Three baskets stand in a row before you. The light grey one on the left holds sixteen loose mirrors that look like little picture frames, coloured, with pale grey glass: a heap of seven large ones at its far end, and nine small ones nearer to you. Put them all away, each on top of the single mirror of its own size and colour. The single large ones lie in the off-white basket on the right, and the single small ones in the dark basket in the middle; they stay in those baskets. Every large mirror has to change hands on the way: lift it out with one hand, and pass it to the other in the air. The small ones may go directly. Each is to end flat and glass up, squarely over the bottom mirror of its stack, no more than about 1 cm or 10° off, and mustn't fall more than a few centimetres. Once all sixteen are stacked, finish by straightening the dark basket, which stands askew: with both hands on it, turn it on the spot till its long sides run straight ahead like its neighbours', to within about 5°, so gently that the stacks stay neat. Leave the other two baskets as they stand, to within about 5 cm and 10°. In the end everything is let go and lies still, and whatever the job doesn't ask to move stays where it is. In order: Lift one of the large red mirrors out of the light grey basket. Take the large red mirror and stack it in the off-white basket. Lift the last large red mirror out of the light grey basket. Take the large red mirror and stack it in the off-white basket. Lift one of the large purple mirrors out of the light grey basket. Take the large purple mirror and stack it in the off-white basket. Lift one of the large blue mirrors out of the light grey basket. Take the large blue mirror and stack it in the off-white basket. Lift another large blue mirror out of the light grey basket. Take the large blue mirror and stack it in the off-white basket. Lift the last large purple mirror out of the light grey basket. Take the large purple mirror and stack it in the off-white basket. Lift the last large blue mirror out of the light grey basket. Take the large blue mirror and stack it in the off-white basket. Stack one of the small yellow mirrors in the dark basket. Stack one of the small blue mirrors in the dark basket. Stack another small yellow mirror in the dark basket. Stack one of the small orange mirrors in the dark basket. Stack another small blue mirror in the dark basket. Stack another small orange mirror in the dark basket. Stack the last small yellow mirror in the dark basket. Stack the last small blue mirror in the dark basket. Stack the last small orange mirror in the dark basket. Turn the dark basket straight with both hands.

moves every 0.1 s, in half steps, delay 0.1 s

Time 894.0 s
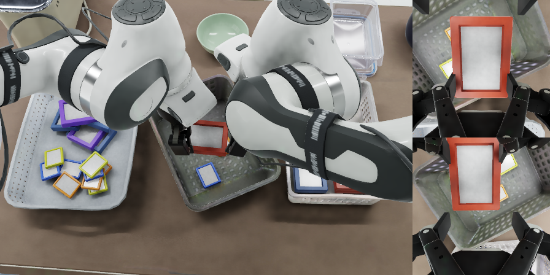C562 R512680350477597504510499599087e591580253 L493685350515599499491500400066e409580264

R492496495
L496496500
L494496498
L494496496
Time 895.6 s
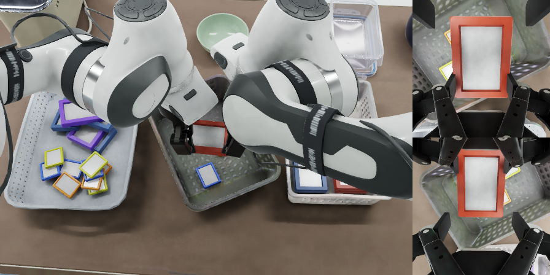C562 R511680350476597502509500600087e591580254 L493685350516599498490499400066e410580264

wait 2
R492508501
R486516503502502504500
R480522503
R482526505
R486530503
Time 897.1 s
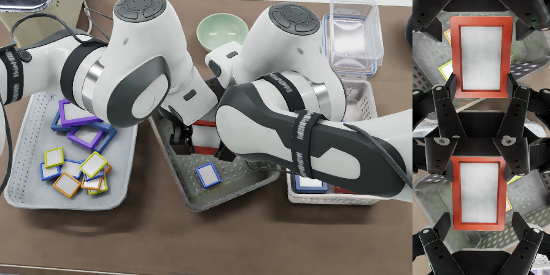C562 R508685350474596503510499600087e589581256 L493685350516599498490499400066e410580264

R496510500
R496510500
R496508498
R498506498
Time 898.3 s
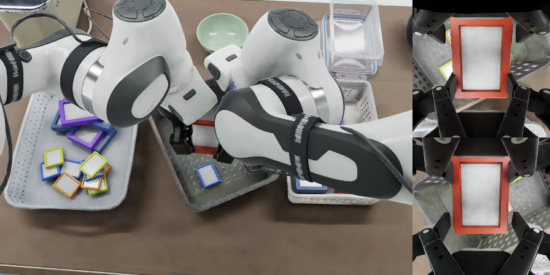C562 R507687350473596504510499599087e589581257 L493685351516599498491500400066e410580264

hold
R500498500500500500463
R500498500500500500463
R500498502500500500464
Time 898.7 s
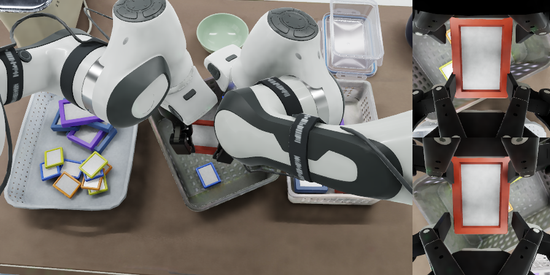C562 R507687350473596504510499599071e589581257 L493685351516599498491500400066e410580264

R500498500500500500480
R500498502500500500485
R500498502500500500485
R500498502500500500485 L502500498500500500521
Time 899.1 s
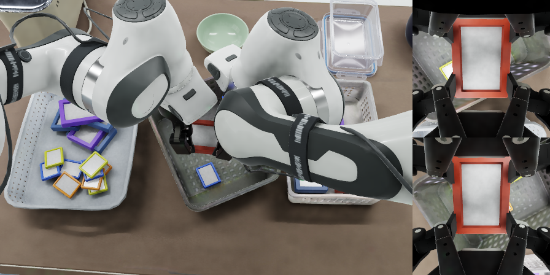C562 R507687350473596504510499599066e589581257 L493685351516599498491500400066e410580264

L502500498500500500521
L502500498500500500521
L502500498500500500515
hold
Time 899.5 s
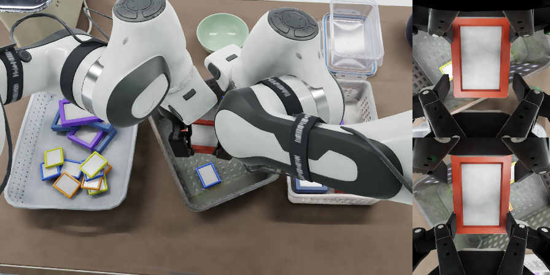C562 R507687350473596504511499599066e589581257 L493685351516599498491500400087e410580264

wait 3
R526500496 L488494501
R554502492500502500490 L474486504
R579504488500518500490 L451482510500498500500
R599506479502532498490 L429478513498496502500
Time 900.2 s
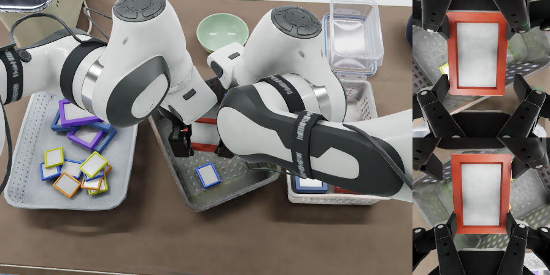C562 R510687352473596504513500599066e590580256 L492685351516599499492500400087e409580264

R610502470504544498490 L407484517498494504500
R610498462506552498490 L393494518498492504500
R583496462506538498490 L416498508
R583496462508538495490 L414506506498496506500
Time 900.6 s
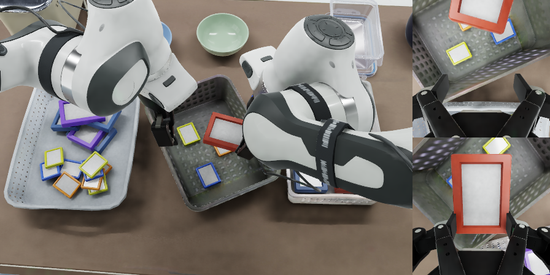C562 R523688350475596510535500594066e593579250 L481683357516599500498500400087e407580262

R588498464508542495490 L412508508496496506500
R574500473506532496490 L428506505498498506500
R584502472508536493490 L415508512498498506500
R592502473507540491490 L407508515499496508500
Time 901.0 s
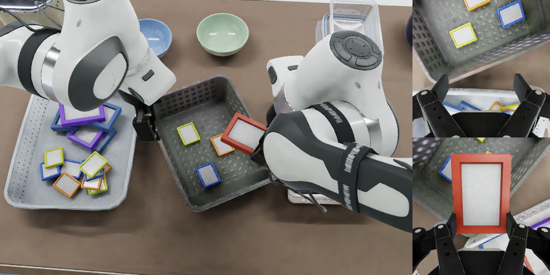C562 R531688347478596514552499586066e596578242 L473685359515599499503499400087e406580262

R577500476507532491490 L420506508499498508500
R584500472507534491490 L413508512499496508500
R590500471507540489490 L405508515499496510500
R574500475507532491490 L420506508501500510500
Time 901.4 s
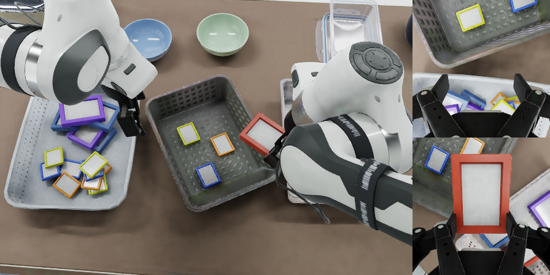C562 R541689346482597518567499574066e597578236 L464686363514599499509498400087e405580262

R582500474507536489490 L411508512501498510500
R590500471507540489490 L405510513499496510500
R575498477507532491490 L418506510499500510500
R582500474507534489490 L411508512499498510500
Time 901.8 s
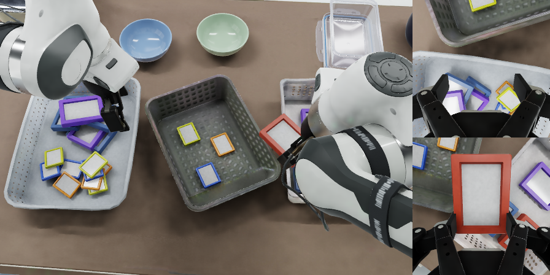C562 R550690344488597521580497559066e597578230 L454688367513599499514497401087e404580263

R590500471507540489490 L405510515499498512500
R576500474507532489490 L420510510499500510500
R582502472505534490490 L415512514499498510500
R590504469505540490490 L407514517497496510500
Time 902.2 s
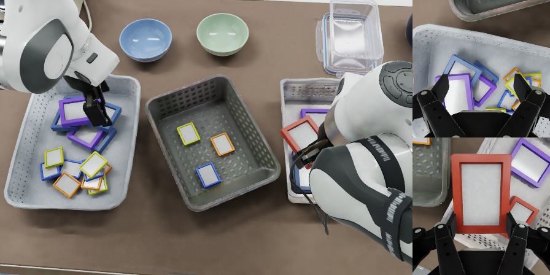C562 R558690342494597523590495544066e597579225 L445689370512599500518498402087e403580263

R574504473505532490490 L423514514497500510500
R580512470503534488490 L415518518497498510500
R584520470503540488490 L411524520495498512500
R570516473503532490490 L427524515495500510500
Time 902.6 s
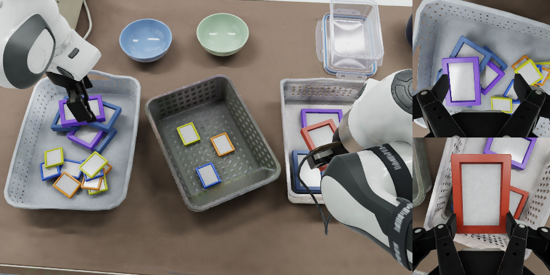C562 R567692341500597523596494526066e595580222 L435690373510599500524498403087e402580264

R568526475503532488490 L425530519495498510500
R563530477503532490490 L429534521495498510500
R559534480503532490490 L430534525497500510500
R549536482505524490490 L442534524499502510500
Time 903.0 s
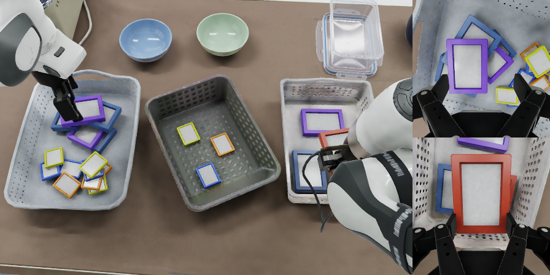C562 R574697338506598521599492508066e593580222 L427693374509600498528496404087e401580266

R539536487505516490490 L455532521499504508500
R529534490505510492490 L465530519499506508500
R524532492504506494490 L471528516499508508500
R520530497504504494490 L473524516501508508500
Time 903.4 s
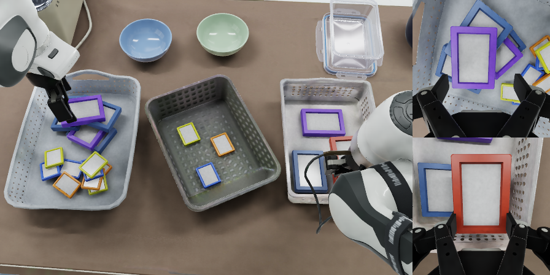C562 R578701337510597521600490500066e591580222 L424697375508600498530496405087e401580268

R520530497502502494490 L473522514501508508500
R518530499502502494490 L471522514501508508500
R518530497 L471522512501508508500
R516526497502502496490 L471520510501508508500
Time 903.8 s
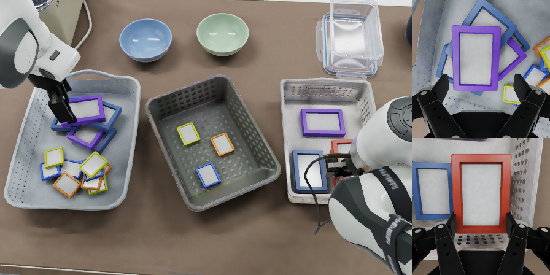C562 R579704337511597521599490498066e591580224 L423698376508600498530496405087e402581270

R514520497 L473516510501508508500
R512514497 L474514508499508508500
R512510497 L474512508498508506500
R512508497504498494490 L476510508498508506500
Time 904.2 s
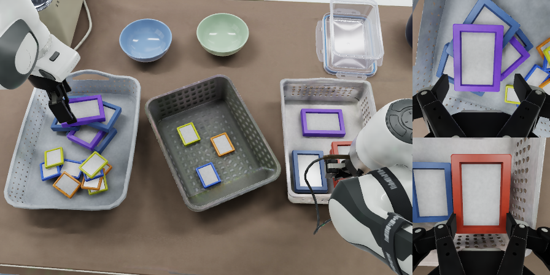C562 R579705337510597521599490497066e591580226 L423699377508600498530496405087e402581271

R512508497504498494490 L476510508500508506500
R510508495 L480508507500506506500
R508506495 L488506507
R504502498 L496502504
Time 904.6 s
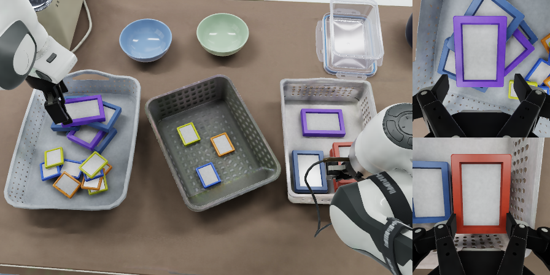C562 R580706337513597522599488497066e591580226 L420700377505600498527497404087e402581271

hold
hold
hold
hold
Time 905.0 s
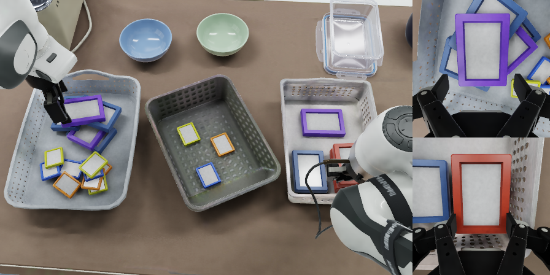C562 R580706337513597522599487497066e590580226 L420700378505600498526497404087e402581272

hold
R502506502 L504508498
R502512502 L504514498
R502518502 L504520498
R502524500 L502524496
R500528502 L502526494
R500528502 L502526494
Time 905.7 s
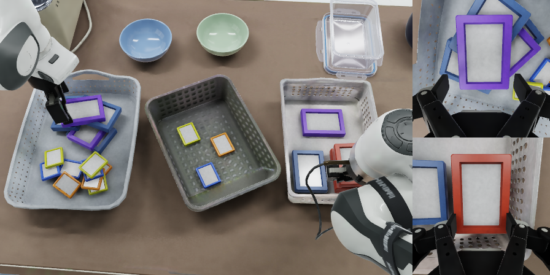C562 R581708337514596523599487497066e590580227 L420703378505600498526497404087e402581274

R500526502 L503522492
R498520502 L503516492
R498514500 L503510490
R496508500 L501506490
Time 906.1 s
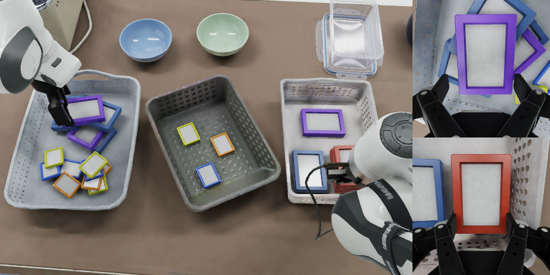C562 R581710337513596523599487497066e590579230 L420705378504600498526497404087e402582275

R496506500 L501504490
R496506500 L501504490
R498506500 L501502490
R498504500 L501502492
R498504502 L501500492
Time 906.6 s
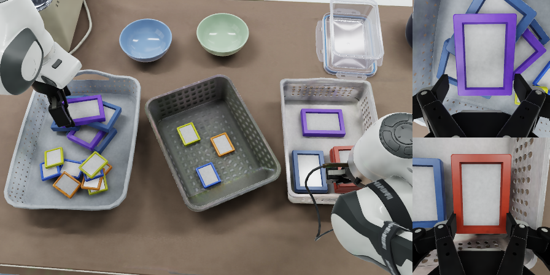C562 R581711337513596523599487497066e590579230 L420706378504600498526497404087e403582275

R498504500 L502498494
R498504500 L504496496
L504494498
L504494498
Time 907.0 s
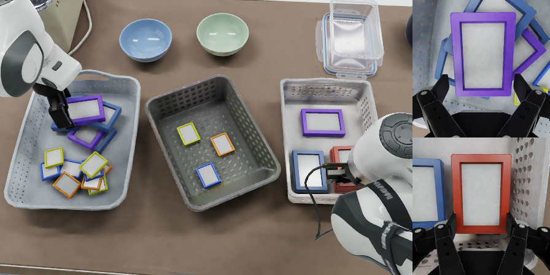C562 R581711337513596523599487497066e590579230 L420706378504600498526497404087e402582275

L502494498
L502494498
L502494496
L502496496
L502498496
hold
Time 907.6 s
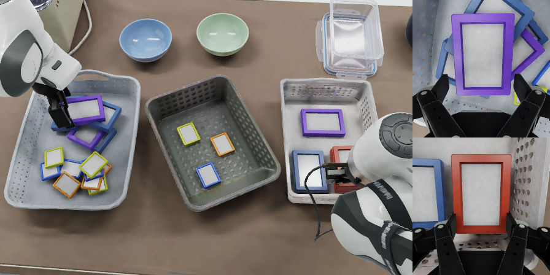C562 R581711337513596523599487497066e590579230 L420705377504600499526497404087e402582274

hold
hold
hold
hold
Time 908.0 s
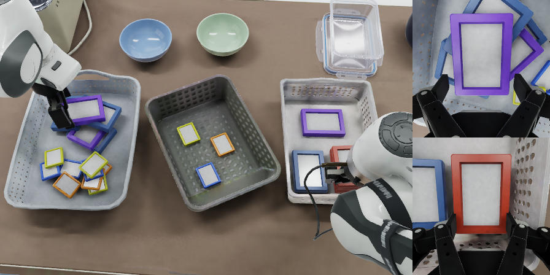C562 R581711337513597523599487497066e590579231 L420705377505600498526497404087e402582274

hold
hold
R502502498500500500514 L500500500500500500463
R502502498500500500511 L500500500500500500463
R502502498500500500511 L500500500500500500464
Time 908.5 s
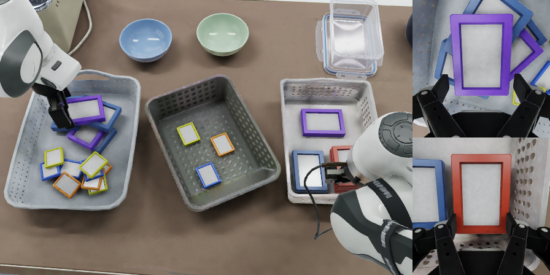C562 R581711337513597523599487497073e590579231 L420705377505600498527497404071e402582274

L500500500500500500479
R504492502 L500500500500500500484
R504486506 L500500500500500500484
R498458506 L502480500500500500484
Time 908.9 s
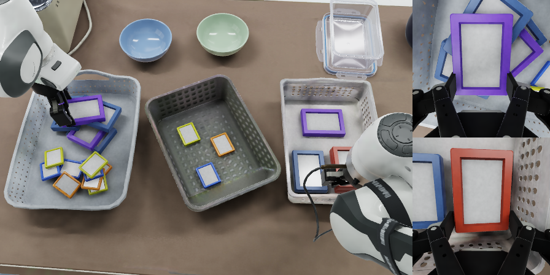C562 R581713336512597521599488497077e591579232 L420705377505600498527497404066e402581274

R494434504 L504460500
R478406504504482500500 L518430497502510500490
R464384499502466502500 L532406496502520498490
R445386494500456504500 L553406488502526496490
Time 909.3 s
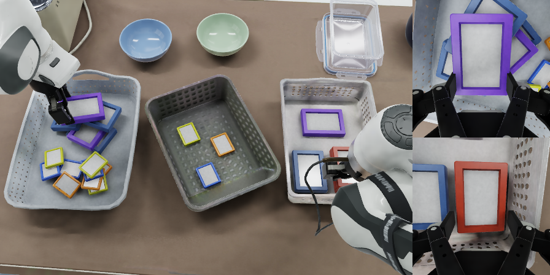C562 R580705339512597523599487503077e592579228 L422699377506600499524497403066e402581271

R433396489500454506500 L569418483502528496490
R435420487498462506500 L567440483502526496490
R425440487497462508500 L575464479500526498490
R417452490497460508500 L579478478500526498490
